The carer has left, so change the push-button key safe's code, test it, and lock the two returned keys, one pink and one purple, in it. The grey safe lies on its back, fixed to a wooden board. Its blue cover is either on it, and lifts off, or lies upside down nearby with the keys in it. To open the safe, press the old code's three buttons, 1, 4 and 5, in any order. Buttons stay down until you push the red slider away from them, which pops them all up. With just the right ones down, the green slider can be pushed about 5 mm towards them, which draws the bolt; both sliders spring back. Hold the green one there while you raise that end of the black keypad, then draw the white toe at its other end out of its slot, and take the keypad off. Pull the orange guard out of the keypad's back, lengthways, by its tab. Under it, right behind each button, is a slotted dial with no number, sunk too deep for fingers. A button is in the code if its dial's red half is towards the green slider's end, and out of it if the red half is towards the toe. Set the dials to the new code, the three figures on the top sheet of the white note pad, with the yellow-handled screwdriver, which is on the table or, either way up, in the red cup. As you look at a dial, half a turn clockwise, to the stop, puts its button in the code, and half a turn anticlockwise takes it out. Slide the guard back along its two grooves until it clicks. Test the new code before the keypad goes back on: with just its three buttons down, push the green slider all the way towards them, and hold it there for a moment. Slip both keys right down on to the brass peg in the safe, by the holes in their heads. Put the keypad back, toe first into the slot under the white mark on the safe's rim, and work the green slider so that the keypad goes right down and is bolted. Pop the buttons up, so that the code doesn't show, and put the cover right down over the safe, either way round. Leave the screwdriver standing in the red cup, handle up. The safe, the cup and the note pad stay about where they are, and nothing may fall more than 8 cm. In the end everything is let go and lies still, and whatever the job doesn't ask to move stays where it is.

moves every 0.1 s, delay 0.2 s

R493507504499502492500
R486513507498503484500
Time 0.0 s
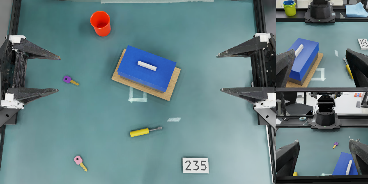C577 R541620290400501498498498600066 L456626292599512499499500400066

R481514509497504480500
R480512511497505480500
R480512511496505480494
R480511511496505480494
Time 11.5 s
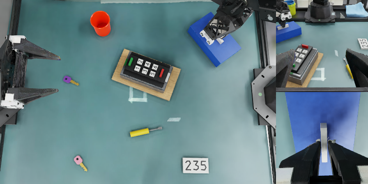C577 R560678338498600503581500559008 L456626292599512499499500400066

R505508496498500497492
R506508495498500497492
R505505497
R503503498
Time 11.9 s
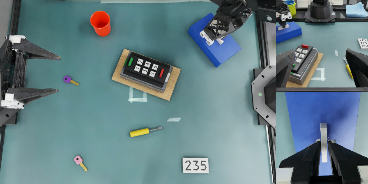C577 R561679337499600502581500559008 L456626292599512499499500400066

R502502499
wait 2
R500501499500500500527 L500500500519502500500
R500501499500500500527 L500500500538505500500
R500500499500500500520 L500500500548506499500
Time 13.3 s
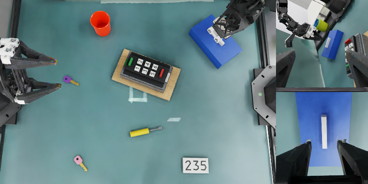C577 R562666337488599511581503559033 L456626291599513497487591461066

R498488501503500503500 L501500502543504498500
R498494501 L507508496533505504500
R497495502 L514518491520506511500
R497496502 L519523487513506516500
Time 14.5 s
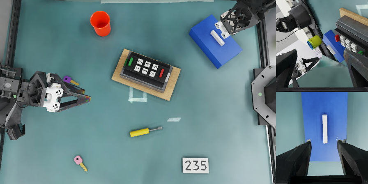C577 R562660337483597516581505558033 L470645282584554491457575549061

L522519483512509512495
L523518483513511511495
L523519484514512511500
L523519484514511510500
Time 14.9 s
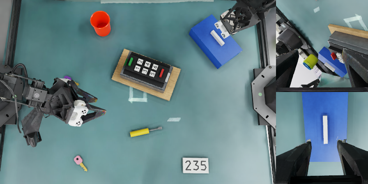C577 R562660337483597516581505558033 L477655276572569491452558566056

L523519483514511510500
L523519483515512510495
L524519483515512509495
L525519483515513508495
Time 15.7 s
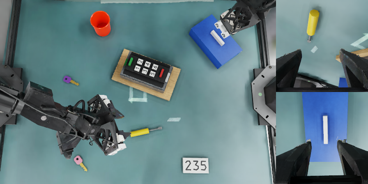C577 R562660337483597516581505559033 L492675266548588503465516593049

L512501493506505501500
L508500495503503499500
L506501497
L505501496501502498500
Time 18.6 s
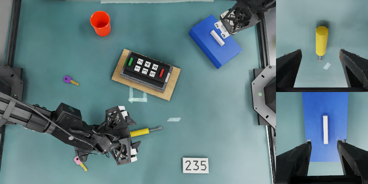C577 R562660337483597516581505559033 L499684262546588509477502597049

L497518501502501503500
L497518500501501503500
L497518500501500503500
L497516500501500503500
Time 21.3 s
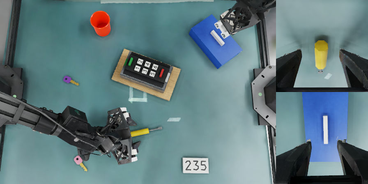C577 R562660337483597516581505559033 L498690262544589510478500598049

L500500500500500500466
L500500500500500500485
L500500500500500500486
L500500500500500500486
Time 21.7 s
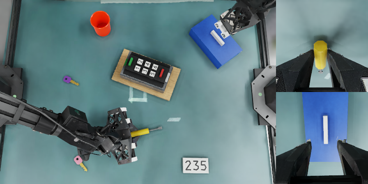C577 R562660337483597516581505559033 L498690262544589510478500598015

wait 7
L499478500
L499455501
L498446506497494499490
L499447510493489498490
L496460517491484499490
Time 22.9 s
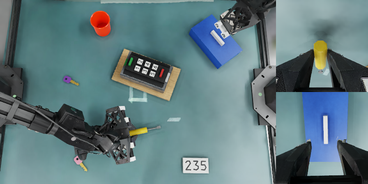C577 R562660337483597516581505559033 L497684263542590511478498598015

L495469524490481500490
L494473528489479499490
L493474528489478499490
L490477527488478500490
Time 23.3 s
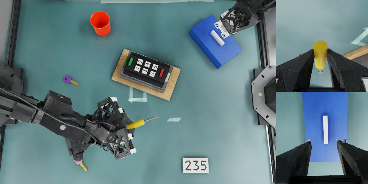C577 R562660337483597516581505559033 L494672269539592509459508591015

L489478526488479500490
L489479527488479500490
L489479527489478500490
L489480526488478500490
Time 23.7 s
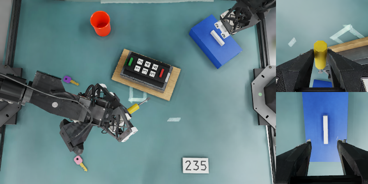C577 R562660337483597516581505559033 L490666278536593506438519576015

L489480525488479500490
L489480526488479499490
L489480526488478499490
L489481525488478499490
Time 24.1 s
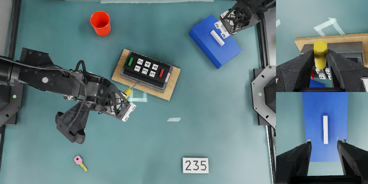C577 R562660337483597516581505559033 L487661285534594503423526558015

L489481525488478500490
L491484525488479500490
L493487526488479500490
L496489528488479500490
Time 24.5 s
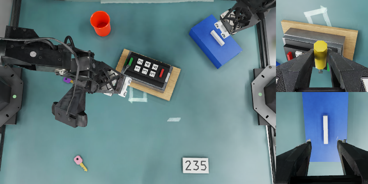C577 R562660337483597516581505559033 L482655295533594498410532530015

L498491529488478500490
L500490529488478500490
L501489529488478500490
L501490529488479500490
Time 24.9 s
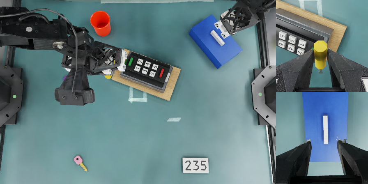C577 R562660337483597516581505559033 L480654303532595494405532506015

L501492529487479500490
L501494529487479500490
L502494530487479500490
L502494530487479500490
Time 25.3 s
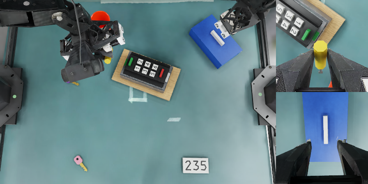C577 R562660337483597516581505559033 L479652314533594488408529475015

L501493531486479500490
L501493531486480499490
L501493532486480499490
L501492532486480498490
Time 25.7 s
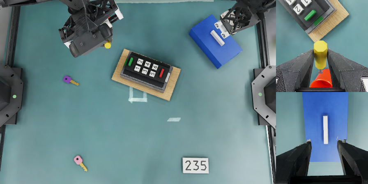C577 R562660337483597516581505559033 L478652322535592482415523453015

L501492532486480498490
L501492533486480498490
L501492533486480498490
L501493533486481497490
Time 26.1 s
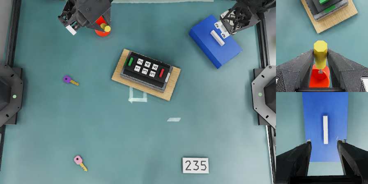C577 R562660337483597516581505559033 L477651334540588476430512429015

L501493533486482496490
L501503525489487497490
L501512517493491497490
L500522510496495498490
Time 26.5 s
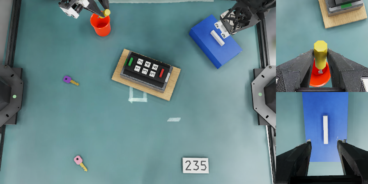C577 R562660337483597516581505559033 L476651342546584472444503417015

L498529507498498498490
L495533506
L494529506
L495523506
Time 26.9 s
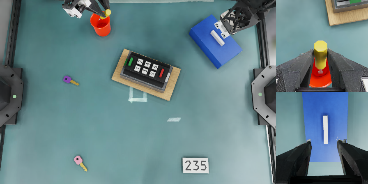C577 R562660337483597516581505559033 L476659345548583471448500415015

L496519505
L496515505
L497512505
L497510505
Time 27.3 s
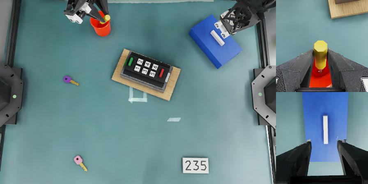C577 R562660337483597516581505559033 L474668346548582471448500415015

L498506503
L498505503
L498506503
L497507504
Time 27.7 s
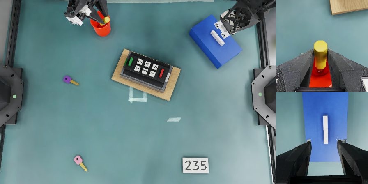C577 R562660337483597516581505559033 L473671347548582471448500415015

L497507504
L498504505
L498502503
L499500503
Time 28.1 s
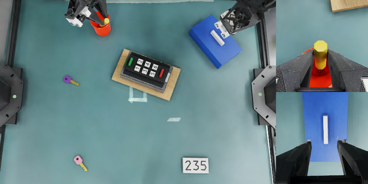C577 R562660337483597516581505559033 L473673347548582471448500414015

L499499503
L499499503
L499499503
hold
hold
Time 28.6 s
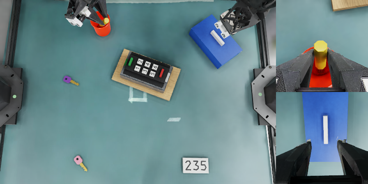C577 R562660337483597516581505559033 L473673348549582471449500414015

hold
hold
L500500500500499500514
L500500500500499500514
L500500500500500500511
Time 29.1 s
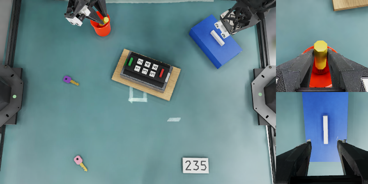C577 R562660337483597516581505559033 L472673348549582471449500414016

hold
hold
hold
hold
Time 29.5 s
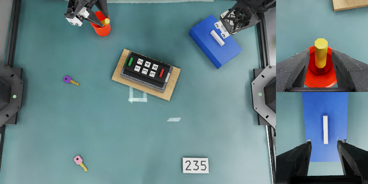C577 R562660337483597516581505559033 L472673348550582471450500414027

L500500500500500500513
L500500500500500500513
L500500500500500500507
hold
hold
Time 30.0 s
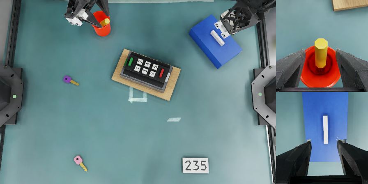C577 R562660337483597516581505559033 L472673348550582471450500414039

hold
L501483501504500497500
L500466500507501495500
L503454498509501494500
L505453494508502495500
L515470483504503503492
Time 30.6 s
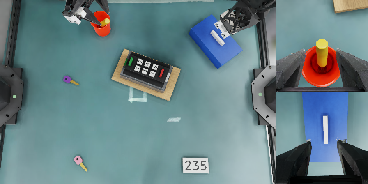C577 R562660337483597516581505559033 L472668348552581474449505414039

L525484474500504510492
L526492472499504510495
L526498471499503512492
L527500472501502514492
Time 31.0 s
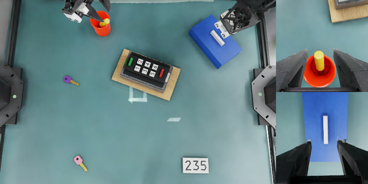C577 R562660337483597516581505559033 L477659343547585475448504415033

L525500475501502513495
L527500471503501512491
L528500472505499513491
L527498474506499512495
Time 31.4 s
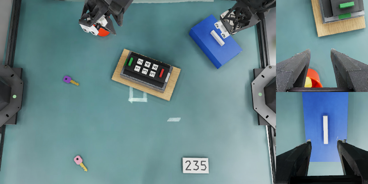C577 R562660337483597516581505559033 L484660333531591473447493415024

L528498471508499511492
L528499471510497511492
L527498473509497508500
L525497475510496506500
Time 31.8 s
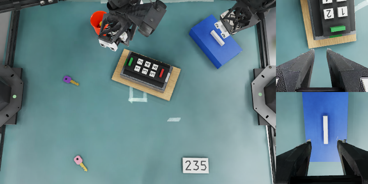C577 R562660337483597516581505559033 L494662323515597481454490412010

L523496479510495505500
L521496482510495503500
L518496483508496502500
L513495489506498501500
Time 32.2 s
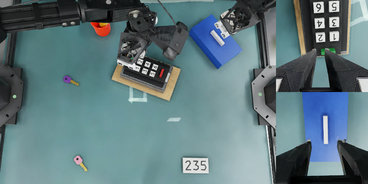C577 R562660337483597516581505559033 L500663315506599491460495408010

L510498493504499500491
L509501495503500499491
L508502495503499498500
L508502495503499498500
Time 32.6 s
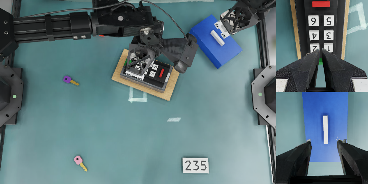C577 R562660337483597516581505559033 L503664312503600496463497407000

L508501494503500498500
L507503493503500499500
L507502494503499498500
L506498496502500498500
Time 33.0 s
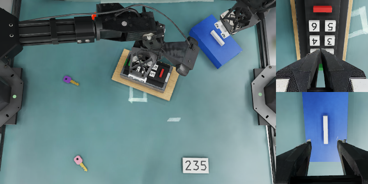C577 R562660337483597516581505559033 L504667311503600498464499407000

L505496497
L504496498
L504495498
L504494498
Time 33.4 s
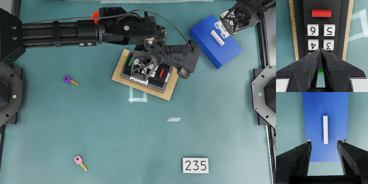C577 R562660337483597516581505559033 L505668311503600498465500406000

L505493497502501498500
L504494497
L503495498
L501497500
L501497501
